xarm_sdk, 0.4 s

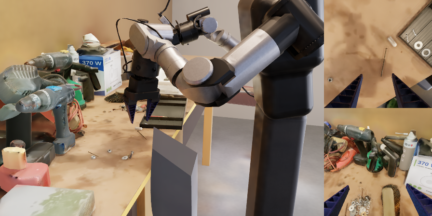R 438 -317 229, 92 26 -28, 28 -96 1, 103. L 415 68 63, 16 -10 -98, -78 -62 -7, 56. Camera 289 1148 459, 5 -95 -31, -100 -5 0
right.set_servo_cartesian([438.0, -317.4, 229.1, 178.7, -73.8, 17.3])
right.set_gripper_position(850)
left.set_servo_cartesian([415.3, 67.8, 63.3, -176.1, -10.3, -52.3])
left.set_gripper_position(458)

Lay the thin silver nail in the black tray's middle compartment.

left.set_servo_cartesian([414.7, 62.2, 61.1, -178.7, -2.5, -59.4])
left.set_gripper_position(454)
